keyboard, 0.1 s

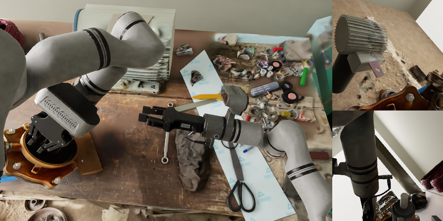R -48 433 237, -98 -7 17, 10 59 80, 38. L -284 432 161, -72 59 -37, -68 -49 54, 19. Camera 648, 0 87 50, 100 0 0

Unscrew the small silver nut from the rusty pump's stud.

R> a11 r1 w2 x1 L> a7 f3 s6 k2 e2 l1 x1
